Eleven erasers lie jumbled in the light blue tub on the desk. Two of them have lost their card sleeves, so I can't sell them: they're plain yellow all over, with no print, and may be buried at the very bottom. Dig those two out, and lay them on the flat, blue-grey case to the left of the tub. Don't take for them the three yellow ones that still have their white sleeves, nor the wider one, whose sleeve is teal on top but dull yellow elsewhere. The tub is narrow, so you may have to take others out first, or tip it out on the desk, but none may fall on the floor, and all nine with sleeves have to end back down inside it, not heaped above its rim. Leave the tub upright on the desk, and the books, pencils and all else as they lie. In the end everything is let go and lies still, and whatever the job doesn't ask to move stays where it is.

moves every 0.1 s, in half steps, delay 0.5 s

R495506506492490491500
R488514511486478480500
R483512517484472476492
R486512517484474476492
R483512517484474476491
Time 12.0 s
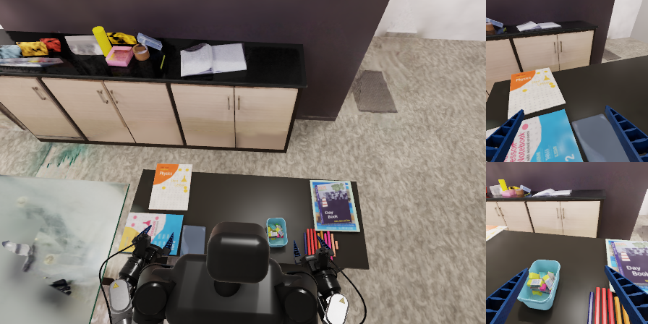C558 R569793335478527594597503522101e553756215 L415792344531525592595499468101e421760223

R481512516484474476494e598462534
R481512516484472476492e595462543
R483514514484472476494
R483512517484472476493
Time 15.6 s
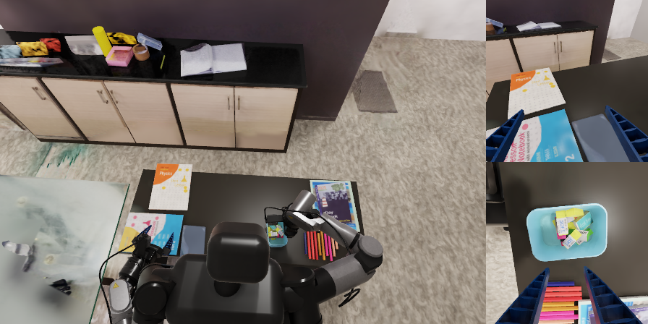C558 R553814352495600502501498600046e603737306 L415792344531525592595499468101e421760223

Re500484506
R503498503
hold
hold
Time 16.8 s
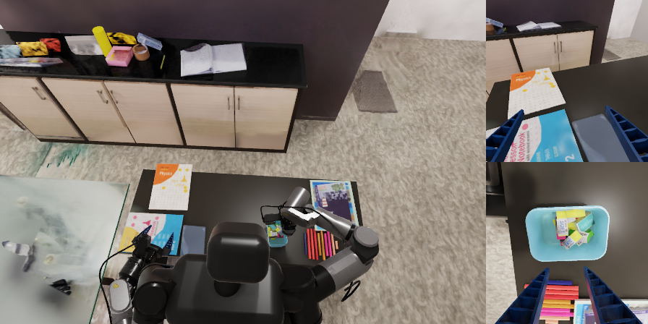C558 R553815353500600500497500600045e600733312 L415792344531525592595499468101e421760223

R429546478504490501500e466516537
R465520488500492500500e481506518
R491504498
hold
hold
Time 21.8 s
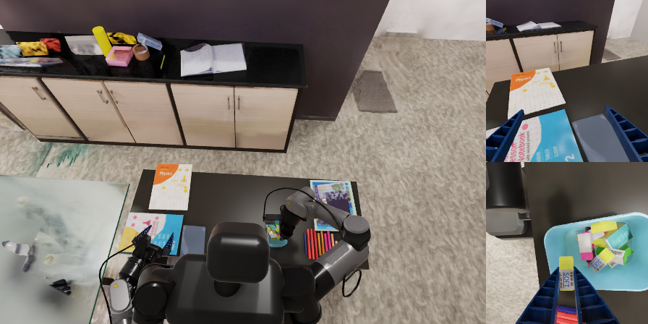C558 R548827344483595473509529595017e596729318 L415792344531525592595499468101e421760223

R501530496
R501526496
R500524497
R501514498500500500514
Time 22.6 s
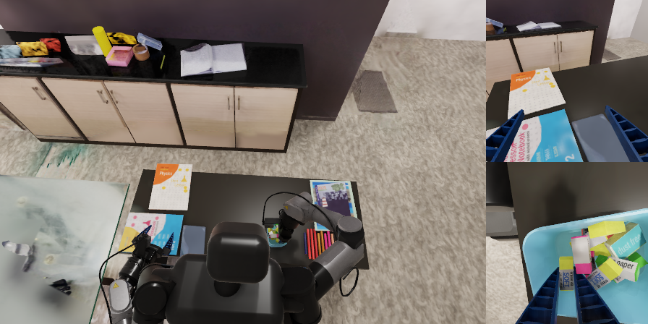C558 R548837344483595473509529595017e594735319 L415792344531525592595499468101e421760223

hold
R500486503
R503470508
R508442518501500498500
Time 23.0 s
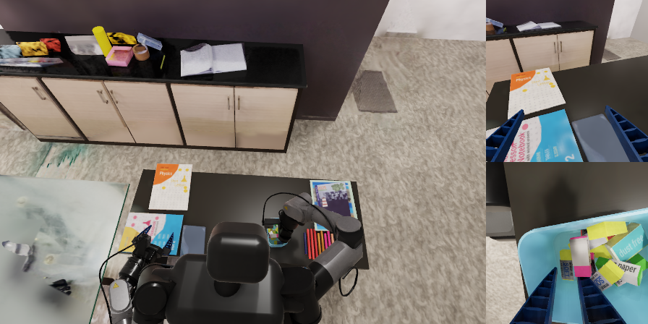C558 R548838344483595473510529595025e593736320 L415792344531525592595499468101e421760223

R512422526504500498500
R505420531519502490500
R501424530530502481500
R495454515519498490500
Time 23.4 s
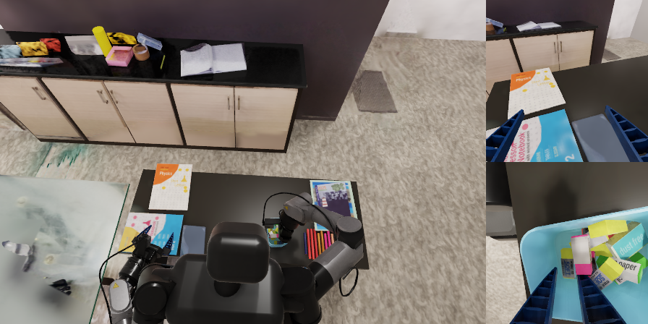C558 R549837344483595472509529595025e594734319 L415792344531525592595499468101e421760223

R498484506
hold
hold
hold
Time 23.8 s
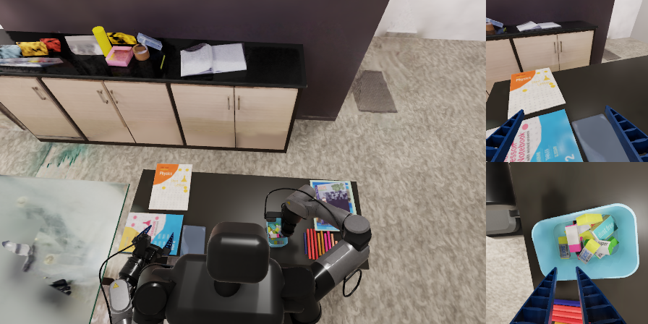C558 R550821349490598483513518598025e597726318 L415792344531525592595499468101e421760223

R502502501501498498500e499500502
R506508500504496495500e500504500
R507516498508492491500e501506498
R507522495512488489500e503510497
R504524495516484490500e504512495
R500524497519482490500e504514493
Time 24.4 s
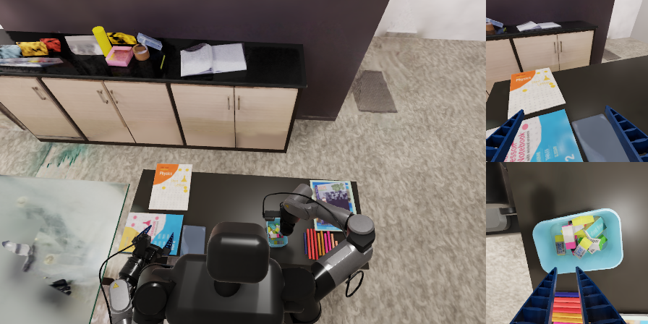C558 R550819350491599486512515598025e597723317 L415792344531525592595499468101e421760223

R493520499523482491500e504514493
R479514500525482495500e504516493
R466508500524480500500e504516493
R457502500524480505500e504514493
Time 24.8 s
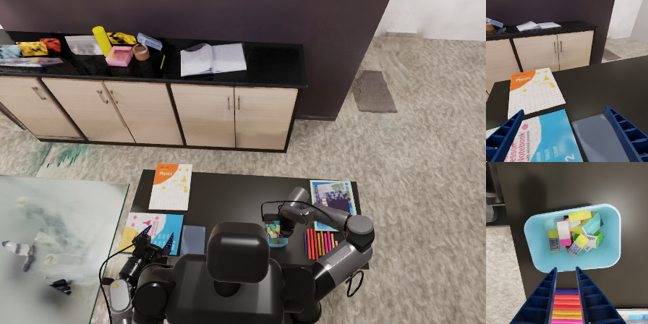C558 R552822351499600496505504600025e598725317 L415792344531525592595499468101e421760223

R452496498523482507500e504514493
R454492495520486507500e504512493
R456490493516488509500e502510494
R464492493512490508500e502508494
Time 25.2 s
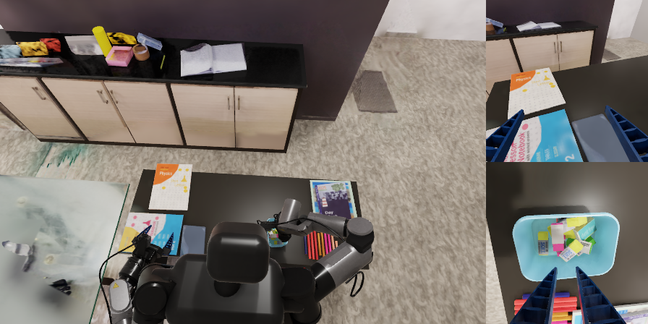C558 R549825353503599516492485598025e598727315 L415792344531525592595499468101e421760223

R478494495508494507500e501504496
R490500494e501502498
hold
hold
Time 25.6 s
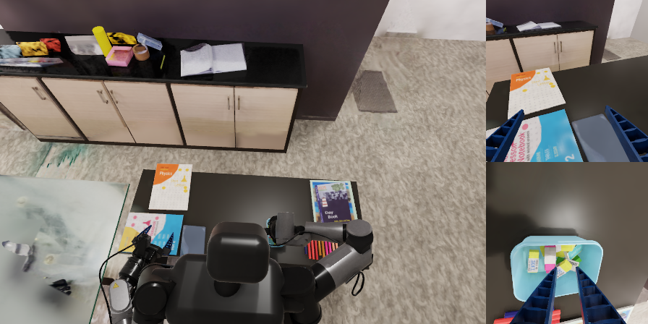C558 R539823354495595532483468593025e599730314 L415792344531525592595499468101e421760223

hold
hold
R500510503
R498520509
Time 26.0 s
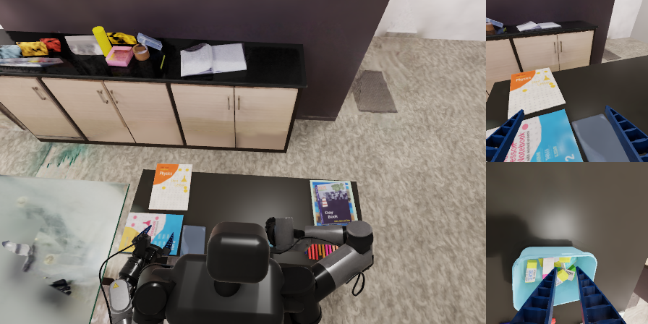C558 R536822353492593535481464592025e599730314 L415792344531525592595499468101e421760223

R499526510498500499505
R499526510498500499505
R499524510
R499524510
R501520508
R500516506
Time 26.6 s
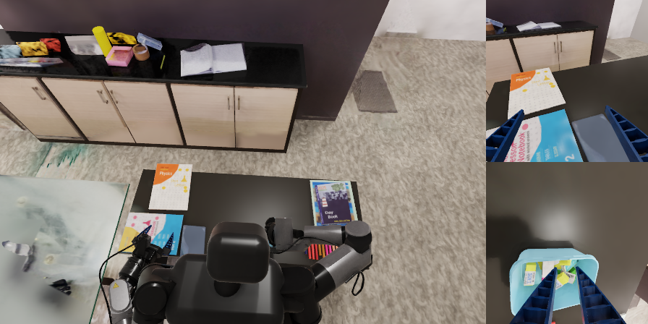C558 R536824354491594534481465592025e599732314 L415792344531525592595499468101e421760223

R502512504
R502512504
R502508504501500498478
R500504503501500498478
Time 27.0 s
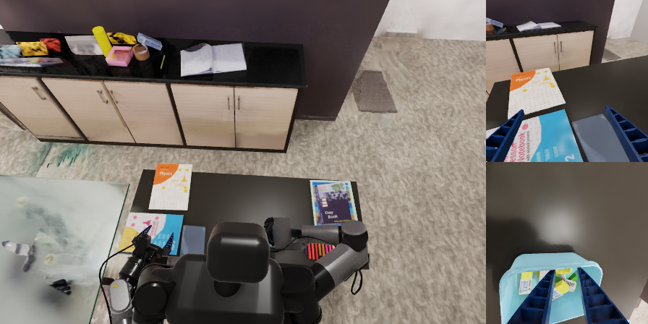C558 R535829356492594534481465592029e597735315 L415792344531525592595499468101e421760223

R500502500500500500489
R500502500500500500490
R502502501500500500490
R502500501500500500491
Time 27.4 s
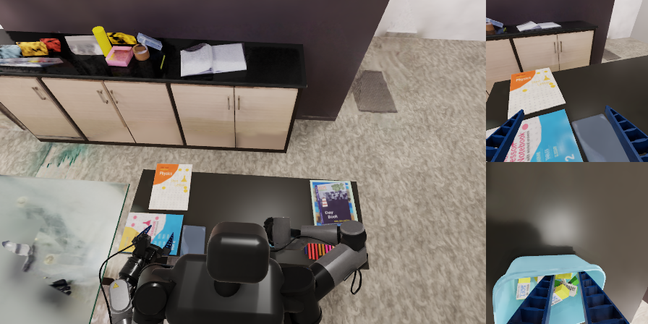C558 R535831357492594534481465592024e596736316 L415792344531525592595499468101e421760223

R504486498
R507470492
R511438499500500500490
R517418504497500500490
R542418518485500495490
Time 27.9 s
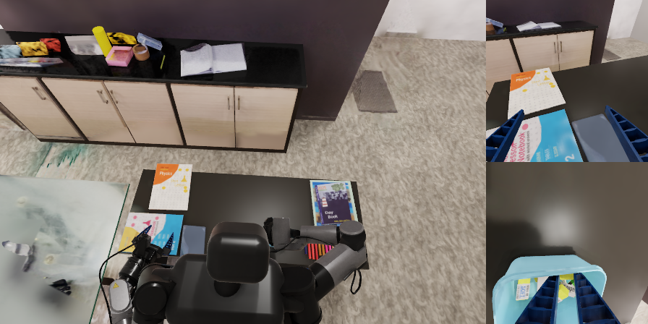C558 R535832357492594534481465591017e597735316 L415792344531525592595499468101e421760223

R565430522472500492490
R545454531485502495490
R514478523
R497496503
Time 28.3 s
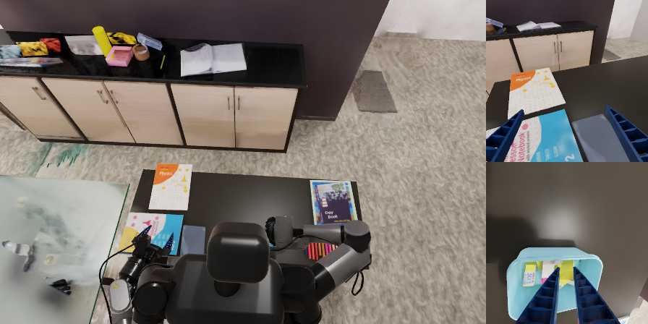C558 R538822355492595532481468593017e599729314 L415792344531525592595499468101e421760223

hold
hold
R493500505502496501490e497500503
R474506515504486501490e490506515
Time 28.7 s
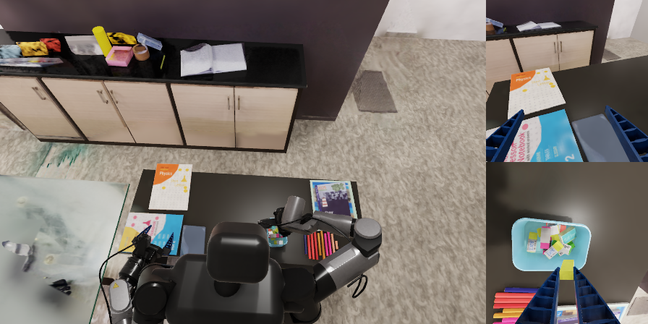C558 R546813357496598519480480596017e601719313 L415792344531525592595499468101e421760223

R451512526507470501490e477514530
R422518536510456501490e464520545
R401522541514444499490e449524556
R378524540517432499490e435526563
R361524536521424497490e423524565
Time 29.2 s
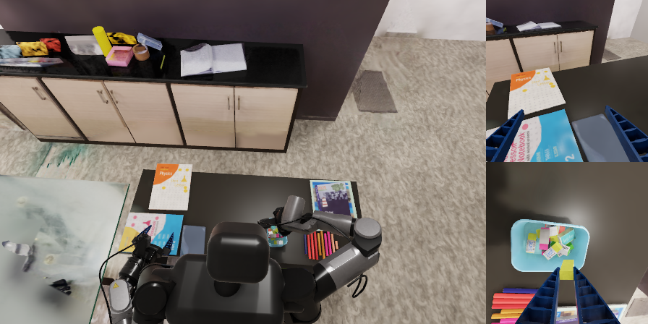C558 R545813358495598520477479595017e600719314 L415792344531525592595499468101e421760223

R346524528526416494490e408522566
R335522516531410492490e397520561
R331522502532406491490e389516552
R335520487533404489490e384512543
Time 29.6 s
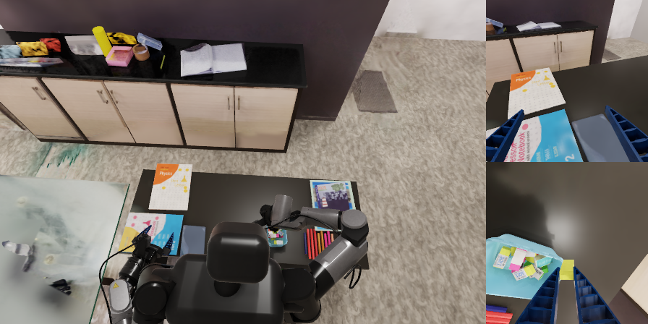C558 R525818367485595526440471575017e589724325 L415792344531525592595499468101e421760223

R339520472537404487490e382508533
R350518460537408487490e381506522
R364518449536414486490e387504511
R381516448536420489490e400502503
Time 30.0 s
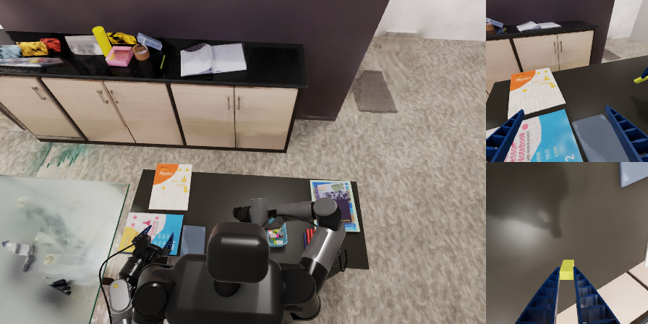C558 R491823371471590532408465515017e569728336 L415792344531525592595499468101e421760223

R400516445532430491490e413502496
R426514452526444491490e430502492
R446510461519458493490e448500492
R470506480511476496490e470500495
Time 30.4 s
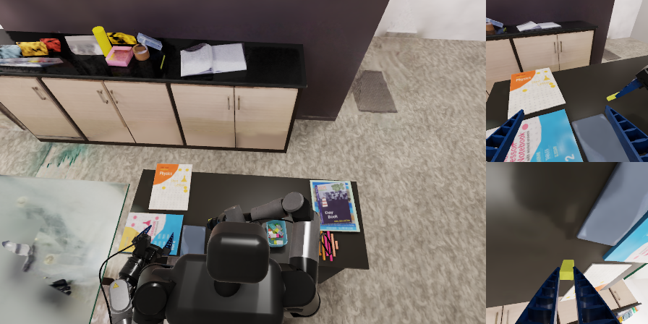C558 R460826363457585531419479445017e547730342 L415792344531525592595499468101e421760223

R488502492506490500490e489500498
hold
hold
hold
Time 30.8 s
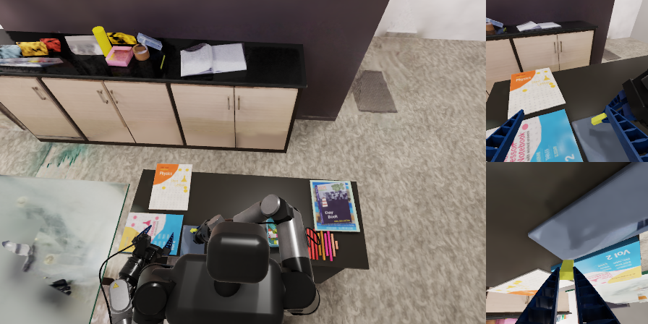C558 R443829353450582527450497414017e533731341 L415792344531525592595499468101e421760223

hold
R500512500
R500524500
R501526498
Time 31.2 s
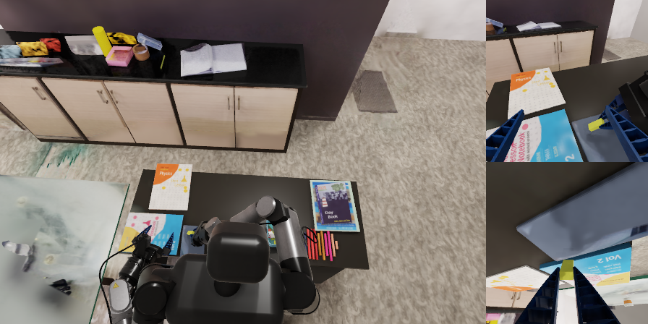C558 R442829353449582527453499412017e530731341 L415792344531525592595499468101e421760223

R501520498e518544494
R500512500498500499514e520536496
R502506501496504502512
R500500503499502502508
hold
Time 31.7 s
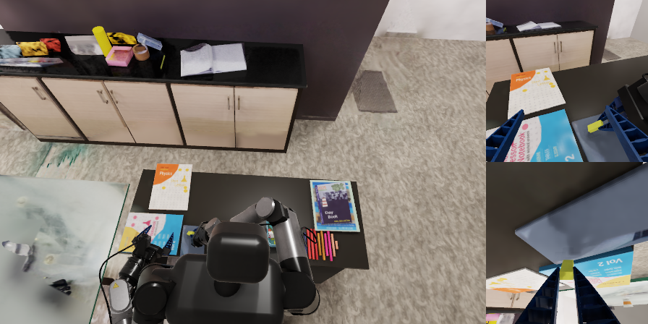C558 R442832352449582527454500411017e530733340 L415792344531525592595499468101e421760223

hold
hold
R513486498
R524472494
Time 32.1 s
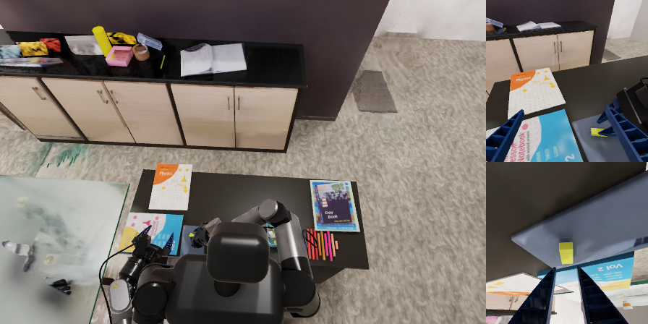C558 R442834352449582526454499411027e532738340 L415792344531525592595499468101e421760223

R548456496
R568446501e584476509
R580444505e598476503
R578446501
R547468501
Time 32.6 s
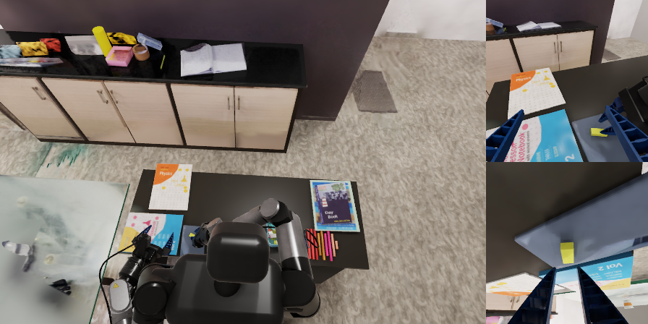C558 R444832352449582526453499412027e537736340 L415792344531525592595499468101e421760223

R514488502
R500498497
R500500497
hold
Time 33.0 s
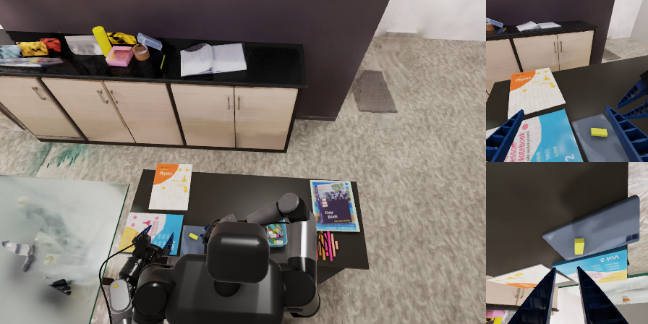C558 R457822352449582526453499411027e549731342 L415792344531525592595499468101e421760223

R504500501501500498500e500500500
R515502507504498495500e507498498
R531506516505498491500e515498497
R548508521506498487500e525496495
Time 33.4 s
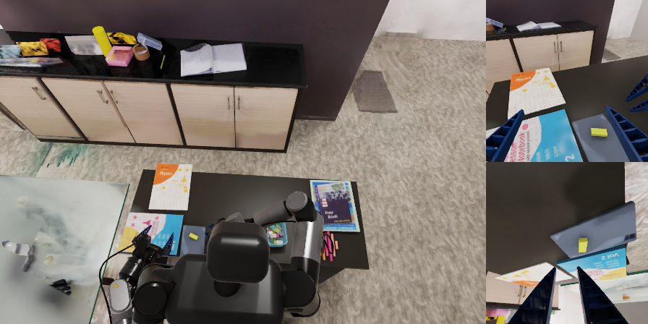C558 R461819352449582526453499412027e555728342 L415792344531525592595499468101e421760223

R561510524506496484500e532494493
R574510527506494481500e539492491
R586512529505494478500e545492488
R595512524505492476500e549492486
R602512517502490473500e551490483
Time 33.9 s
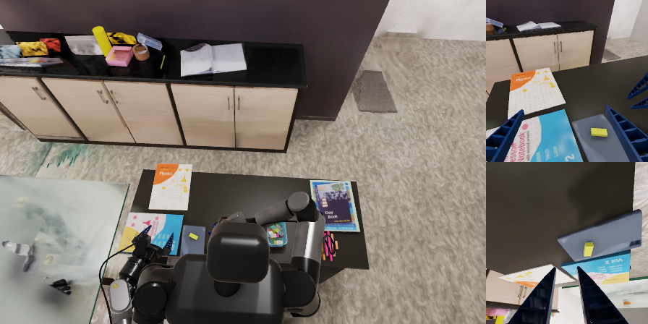C558 R467820355453584528455505411027e558727341 L415792344531525592595499468101e421760223

R607510511499490473500e552488479
R610508505498488475500e555488476
R610506498495486475500e555488473
R607506489492486475500e552486471
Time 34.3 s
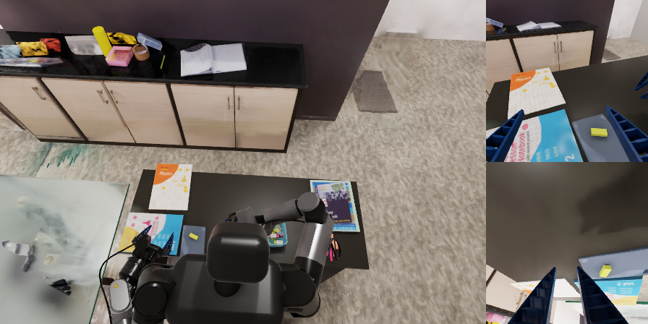C558 R484823360466589530463516408027e566726339 L415792344531525592595499468101e421760223

R602502483490484478500e549486471
R597500476490484481500e547486470
R590498475489486482500e543486468
R579498470486486485500e536488470
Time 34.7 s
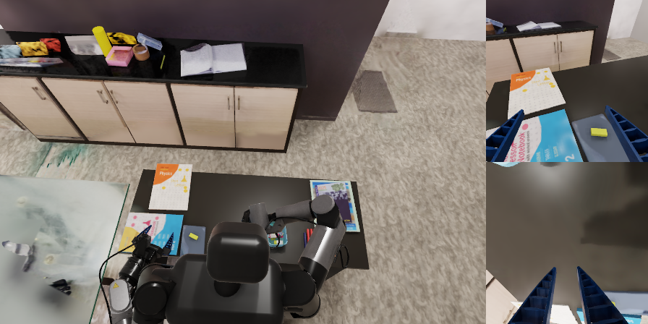C558 R504824362479594527475521405027e575723335 L415792344531525592595499468101e421760223

R567496471488488490500e532490472
R556496472489488491500e528490474
R543496474491490492500e521492479
R531496482493494496500e516494485
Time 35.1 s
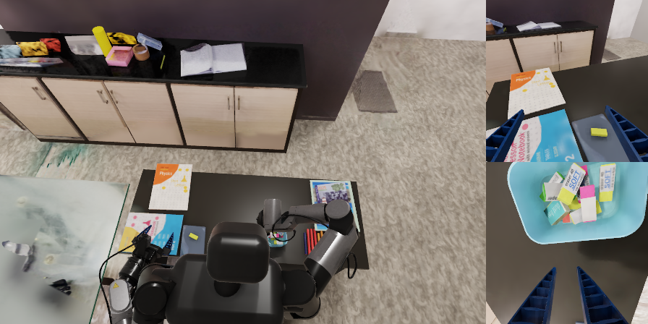C558 R527825357494598517493516402027e586720328 L415792344531525592595499468101e421760223

R518498489e512496489
R508500497e504498495
hold
hold
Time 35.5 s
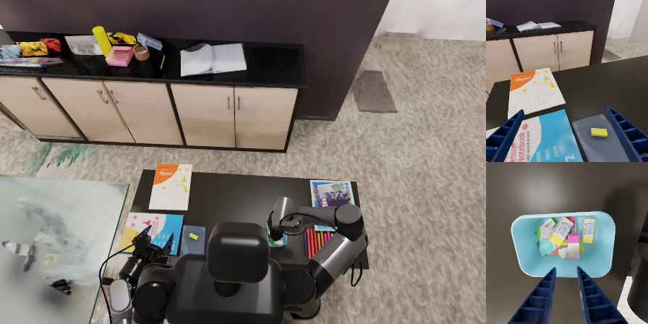C558 R539824351500600509503509400027e591719324 L415792344531525592595499468101e421760223

hold
hold
R498510499
R497520500
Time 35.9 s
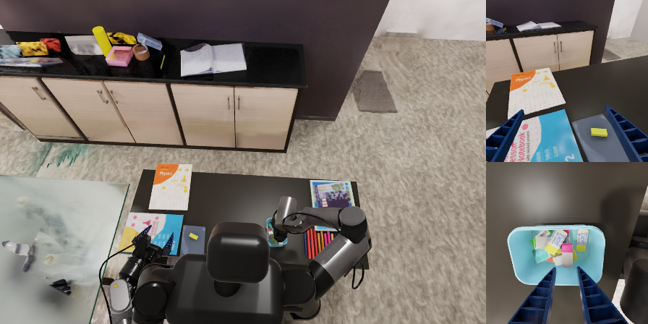C558 R542824350500600507504507400027e593718322 L415792344531525592595499468101e421760223

R499526502
R502528501
R502528501
R500528500e497532500
R500526500e498532499
R500526500
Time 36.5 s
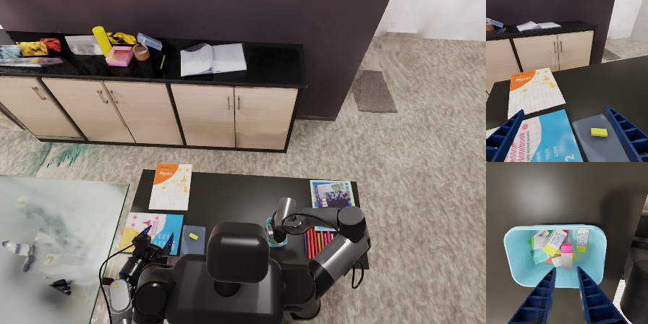C558 R541826350500600507505507400027e592720323 L415792344531525592595499468101e421760223

R502520501
R502516501
R501514498
R500514500
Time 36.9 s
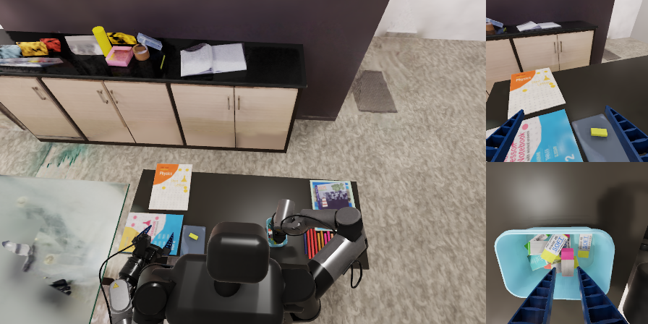C558 R541832350500600507505507400027e592724323 L415792344531525592595499468101e421760223

R502510501498500499479
R502504501498500499479
R501502498498500499490
R503502500500500500491
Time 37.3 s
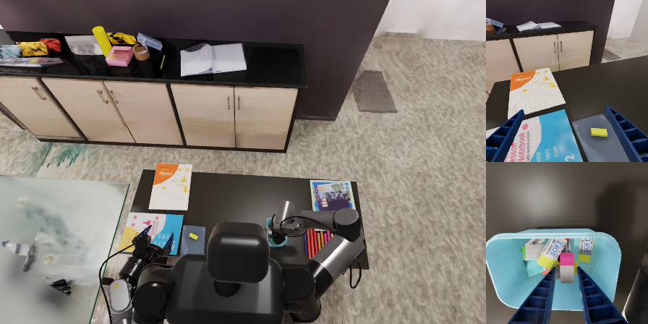C558 R541835350500600507505507400027e591726324 L415792344531525592595499468101e421760223

R502502501500500500492
R502502501500502500492
R501492498
R501482498
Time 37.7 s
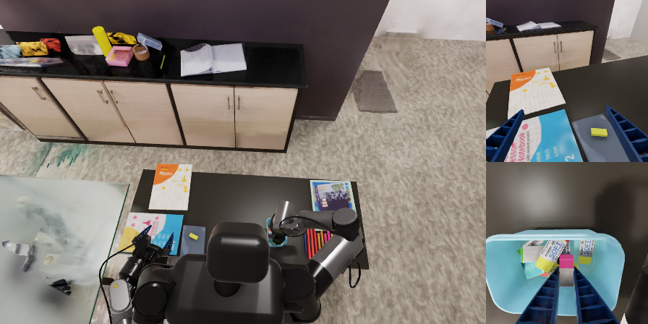C558 R541836350500600506505506400016e591727324 L415792344531525592595499468101e421760223

R499454502
R495432506
R480422520494498500490
R468422531489498501490
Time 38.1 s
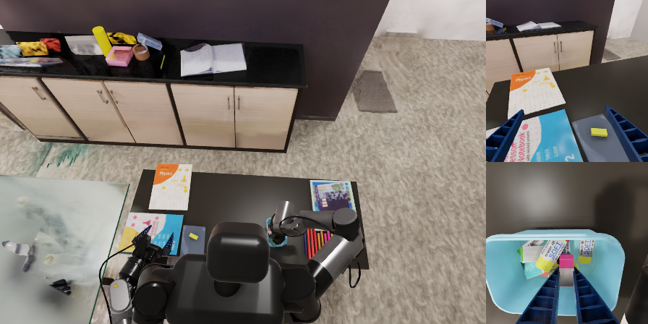C558 R541836350500600506505506400016e591726324 L415792344531525592595499468101e421760223

R475452532
R490484518
hold
hold
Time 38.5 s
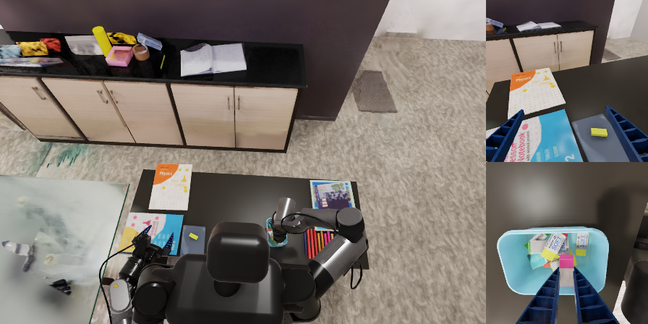C558 R541826350501600504504504400016e592722323 L415792344531525592595499468101e421760223

R505506494494498500490
R510516488487498500490
R515522486486498498490
R512522486487498500490
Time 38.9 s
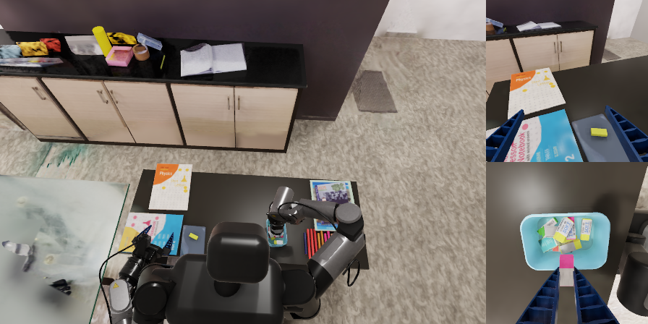C558 R538819354500600500505500400016e589718326 L415792344531525592595499468101e421760223

R512522486486498501490
R513522485484498500490
R513522485486498498490
R513522485487498500490
R513522485486498501490
